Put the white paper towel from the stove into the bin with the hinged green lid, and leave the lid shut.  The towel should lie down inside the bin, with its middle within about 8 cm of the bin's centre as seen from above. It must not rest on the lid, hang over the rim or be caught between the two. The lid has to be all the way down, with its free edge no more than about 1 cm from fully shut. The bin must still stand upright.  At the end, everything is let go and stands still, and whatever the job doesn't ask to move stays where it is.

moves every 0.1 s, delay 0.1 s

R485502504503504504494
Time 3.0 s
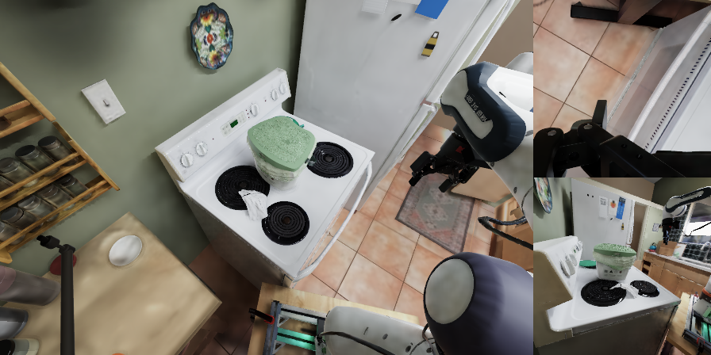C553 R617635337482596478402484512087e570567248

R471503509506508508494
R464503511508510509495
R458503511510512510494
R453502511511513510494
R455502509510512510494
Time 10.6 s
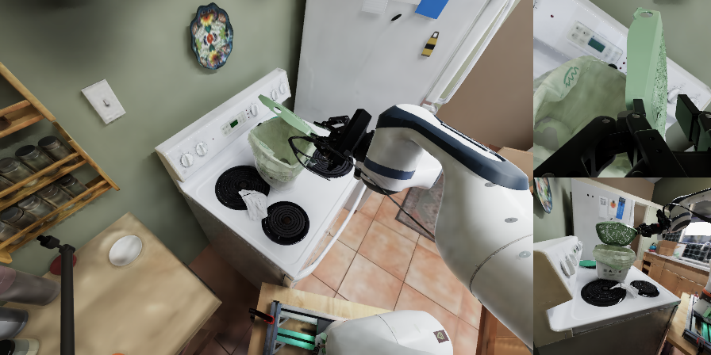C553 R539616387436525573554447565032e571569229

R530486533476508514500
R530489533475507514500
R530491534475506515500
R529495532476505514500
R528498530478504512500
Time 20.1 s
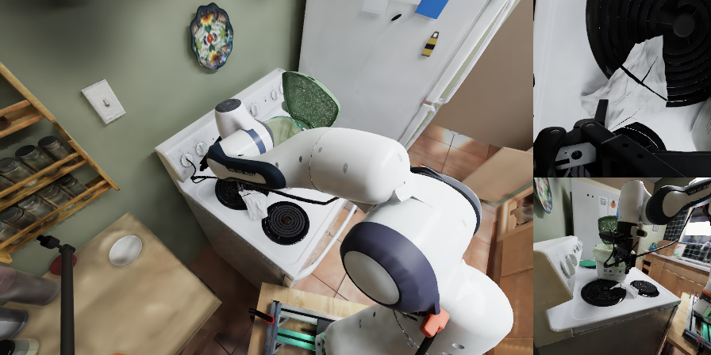C553 R481673371505600504538495592084e551575280

R491499506
R492500505
R495501504
R498501503
hold
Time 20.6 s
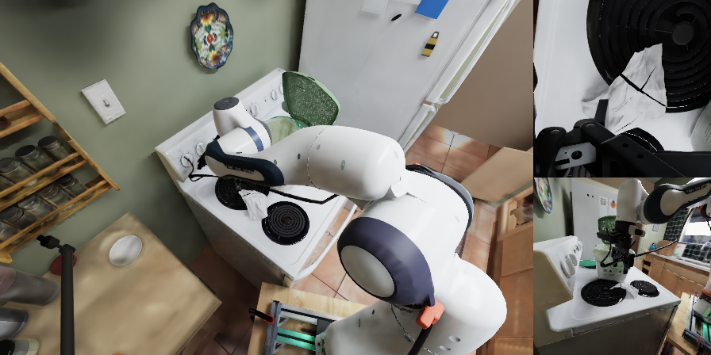C553 R479673372504600503539496592084e551576281

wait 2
R501499499
R501499498
R502499499
R502499499
R502499499
R502499499
R501499499
R501499498
R501499498
R501499498
R502500499
R502500499
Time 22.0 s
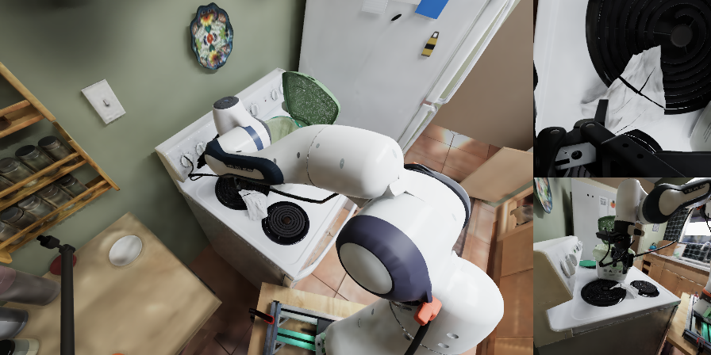C553 R479673373504600503539496592084e551576282

R501501499
R501501498
R501501498
hold
hold
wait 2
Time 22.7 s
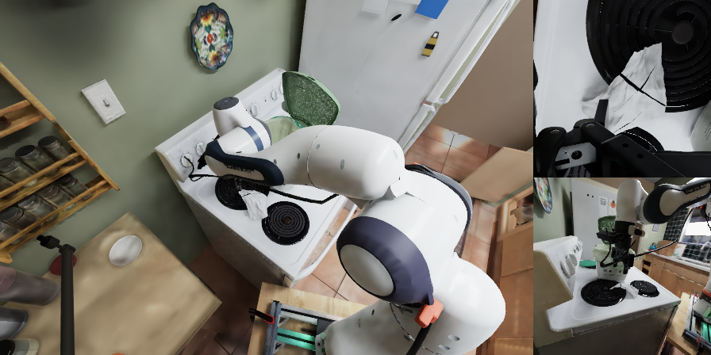C553 R479673372504600503539496592084e551576282

hold
R499516500
R498531499
R497544499
R495539501
R494540503
R494538505
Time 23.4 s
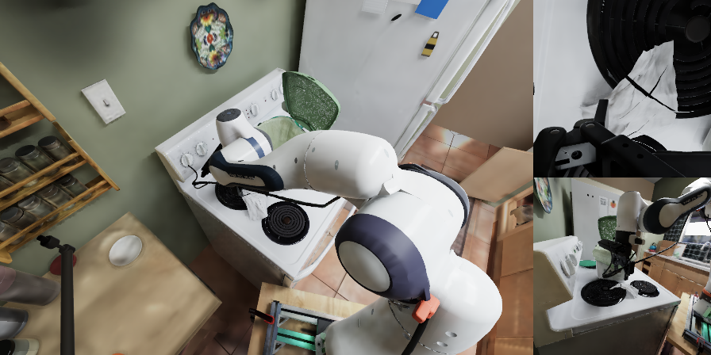C553 R480683370505600502538496592084e550577283

R494536506
R493533506e490509513
R493526506e490508510
R492522505
R491518503
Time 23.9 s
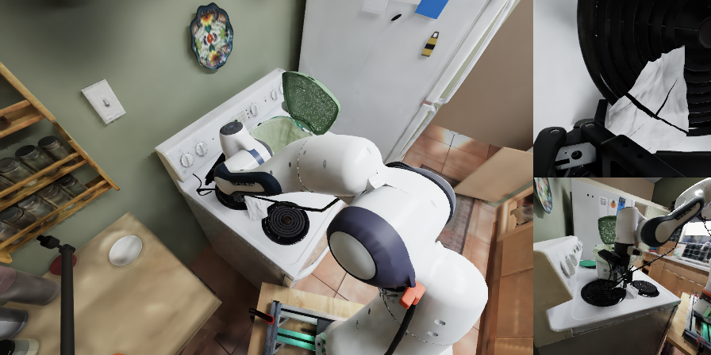C553 R481693371506600503538495592084e549579286

R492517504
R493516504
R493517504
R493517504
R492517504e490506506
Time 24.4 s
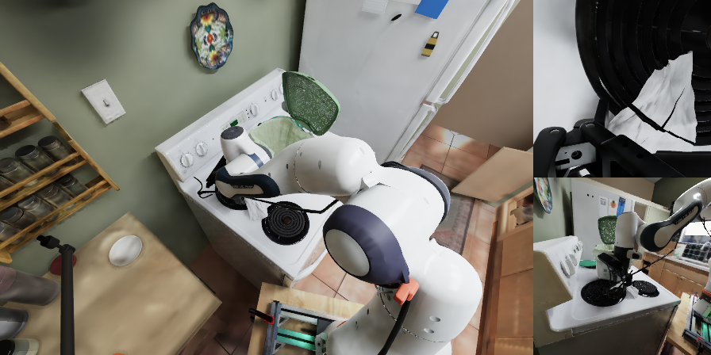C553 R481697370505600502538496592084e548579287

R492514505e489506505
R492511504501500501460
R490508502500500502460
R490507501499500503460
R491506502499500503460
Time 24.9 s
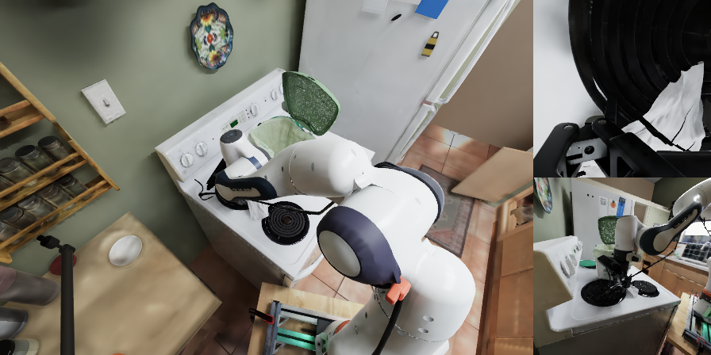C553 R481699371507600504538494592063e546580287

R491506502499500503460
R493506502499500502460
R494505501499500502460
R496503501499499501463
R497503501499499500469
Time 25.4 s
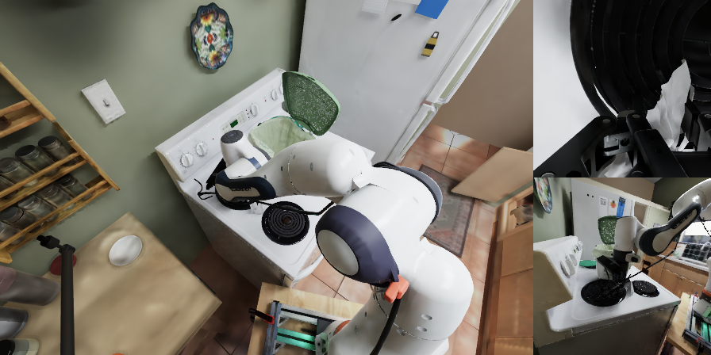C553 R480700372504600504539495592029e546580288

R498504500499499500472
R498504500499499500472
R499504499499500500472
R499504499
R499504499
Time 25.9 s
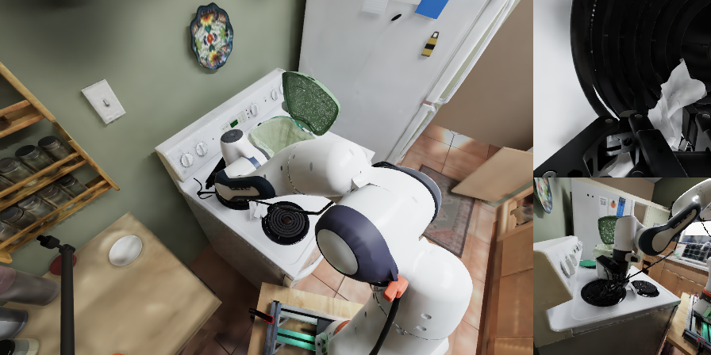C553 R479699372504600504539495592029e546580288

R500504499
R500504499
R500504499
R500504499
R500504499
R500504499
R500504499
R500504499
R500504499
R500504499
R500504499
R500504499
R500504499
R500505499
R500505499
R500482499499498500490
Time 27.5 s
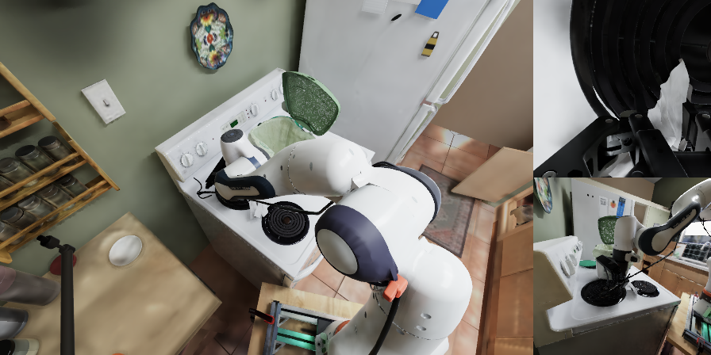C553 R479699372504600504539495592029e546580288

R500460499499497500490
R501439499499496501490
R504422498500495501490
R507412496500494501490
R510410494500493501490
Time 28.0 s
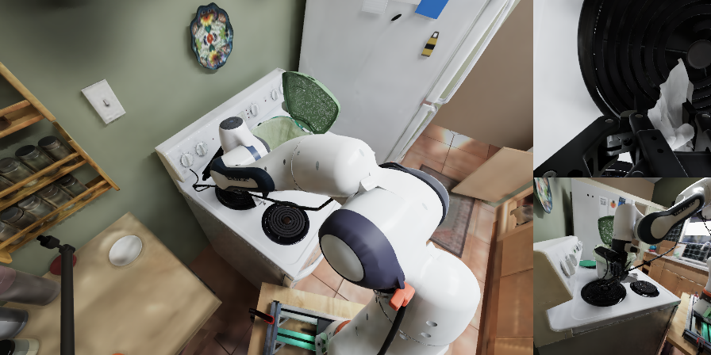C553 R477684374500600503534497594028e547578284

R511413494499493500490
R512416494499493501490
R512419496499493501490
R513421498499493501490
R517424505499493501490
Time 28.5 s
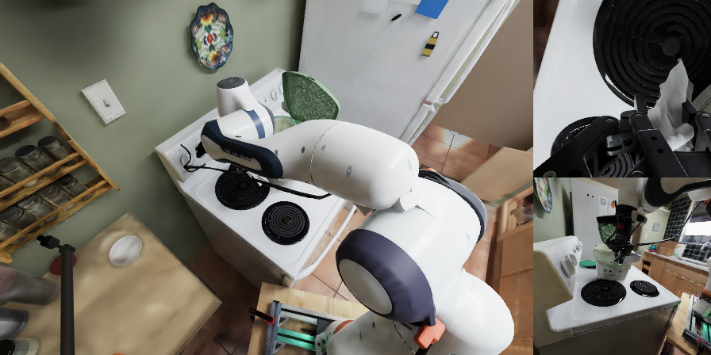C553 R478654374496600504526498597028e550574276

R521426511499492501490
R527433520499492501490
R532438527498492502490
R534454533498494502490
R534468537498495502490
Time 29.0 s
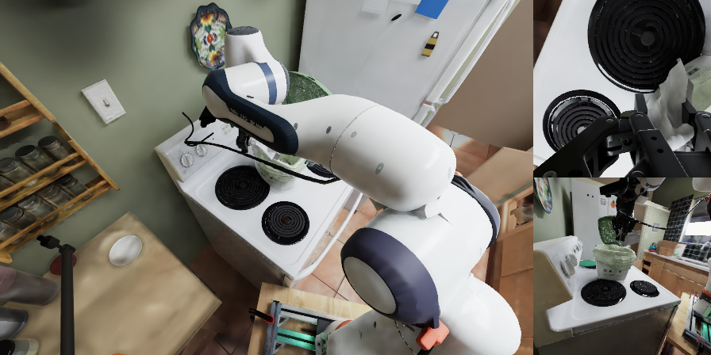C553 R485631382492600504515497599028e552574278

R530480534497496501490
R530490534497496501490
R530494535497496501490
R530495534498496501490
R524494524498498500490
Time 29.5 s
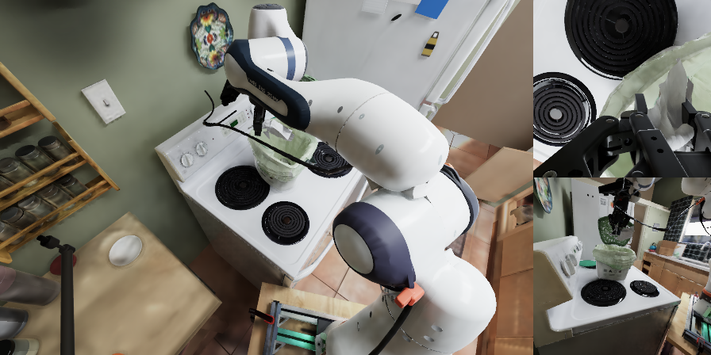C553 R495629396489599503509498600028e552578287

R522493520498498500490
R520492516
R520492514
R520492513498499499490
R519493510
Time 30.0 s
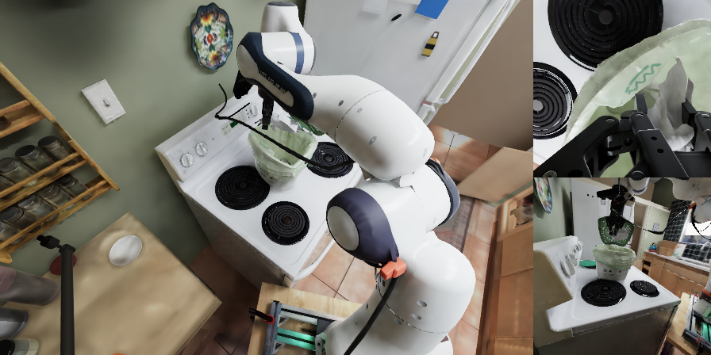C553 R500629403488599502506499600028e552582294

R517492509e499507510
R517492507
R515492506499500499490
R513492504
R513492503
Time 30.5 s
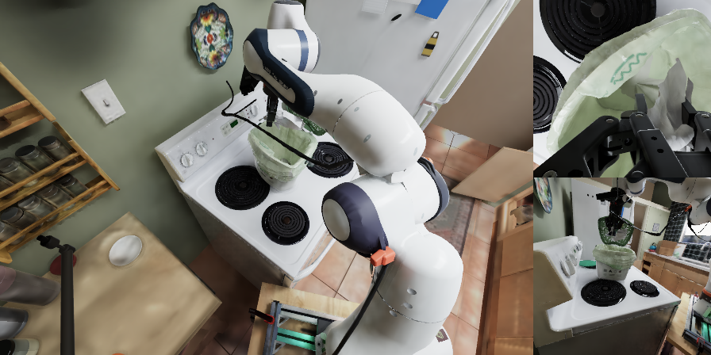C553 R503630408487599501504499600028e552585297

R512492501
R510492499
R509492497
R509491496
R509491495
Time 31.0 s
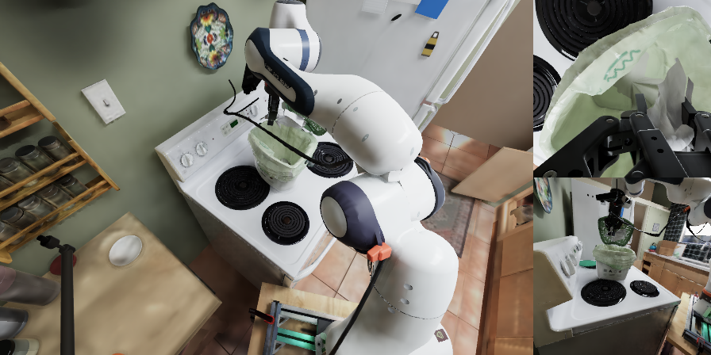C553 R504630409487599501504500600028e552586299

R508492496
R506495498
R504498499
R503500499
hold
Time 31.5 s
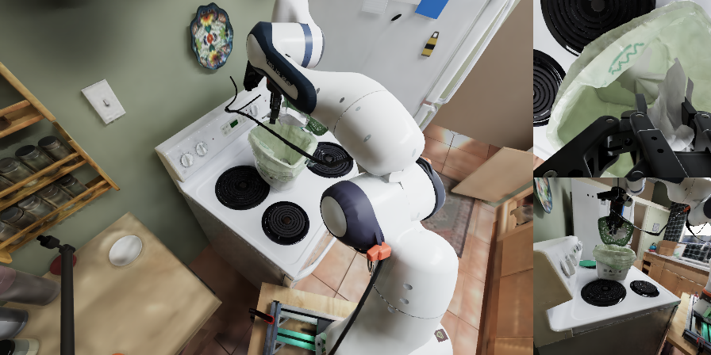C553 R506628408488599500505500600027e552586299

hold
hold
hold
hold
hold
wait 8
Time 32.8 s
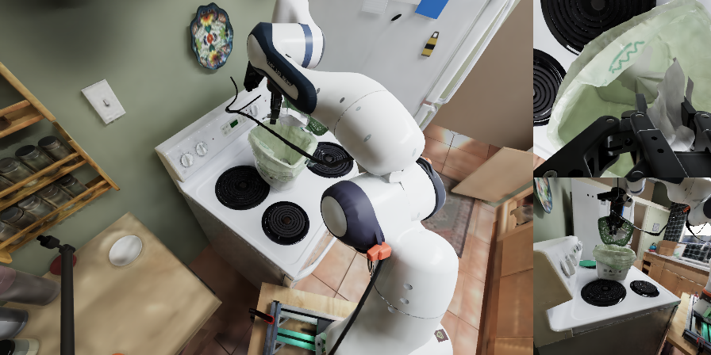C553 R506628408488599500505501600027e552586299

hold
hold
hold
hold
hold
hold
hold
hold
hold
hold
hold
R499500502
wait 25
R500514501
R500530501
R501541499
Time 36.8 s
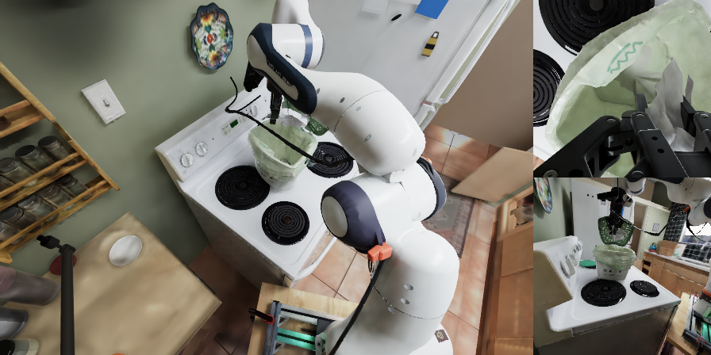C553 R506630409488599501505500600026e552586299

R503549496
R506551493
R508547491
R510546490
R511546489
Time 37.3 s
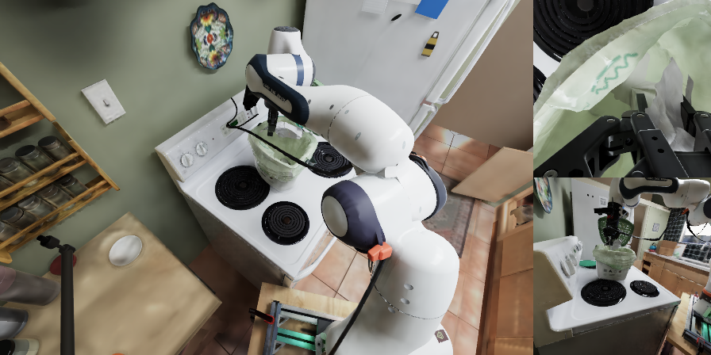C553 R504648411488599501506500600026e553586299

R511543488
R512544488
R512545488
R513543489
R513545490
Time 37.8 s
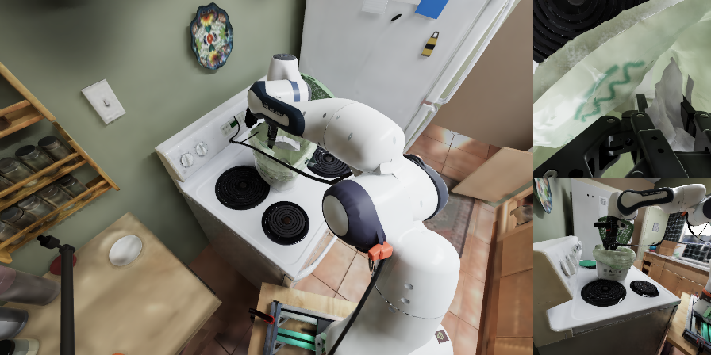C553 R504665411488599501507500600026e553586299

R513545492
R513544494
R512533494
R512528495
R512523495
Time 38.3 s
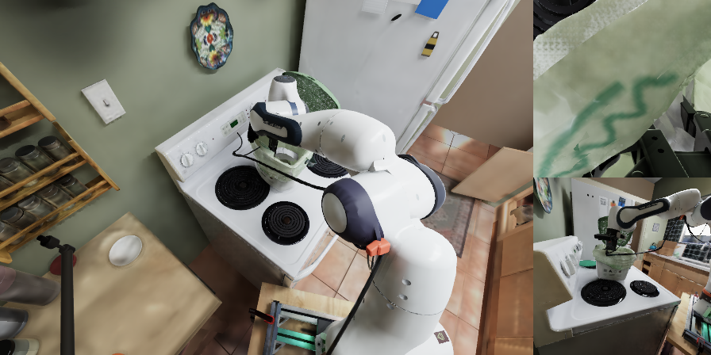C553 R505680411488599500507500600026e553588301

R512521495
R512519495
R512517495
R511515495
R511513495
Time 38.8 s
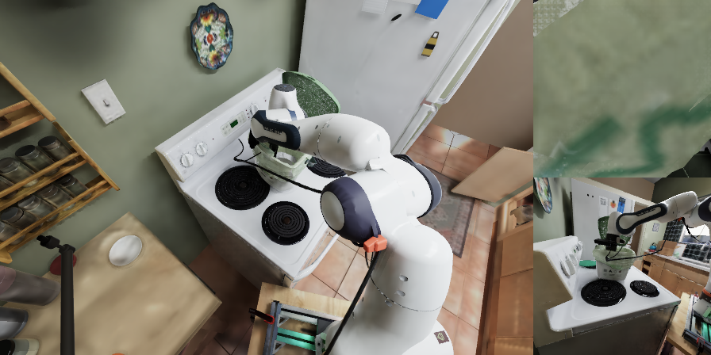C553 R505686411488599500507500600026e553589302

R511513495
R512512495
R512511495
R512508495
R511506495
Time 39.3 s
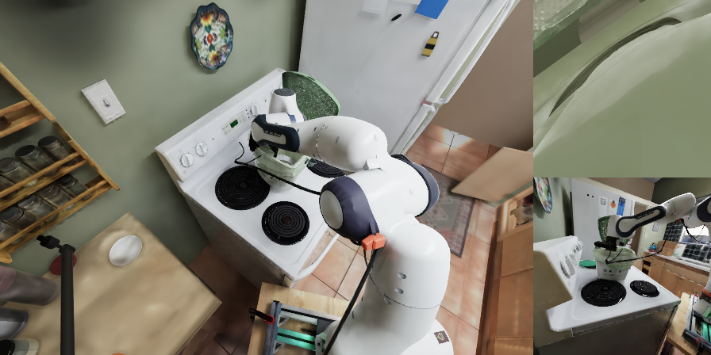C553 R505689411488599500507500600026e553590303

R511504495
R511503495
R511503495
R511503495
R510502495
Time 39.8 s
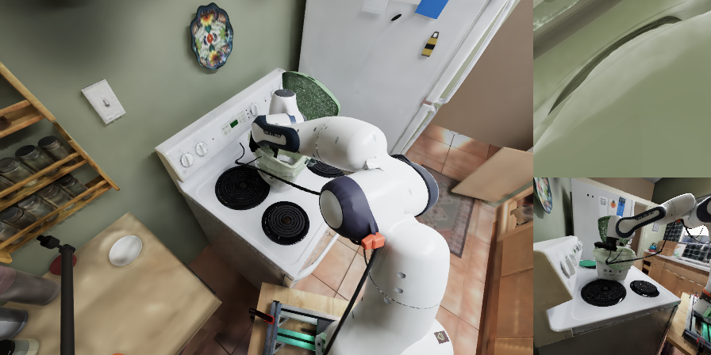C553 R506690411488599500506500600026e553590303

R508500495
R506499495
R503498496
R500497497
R498497498
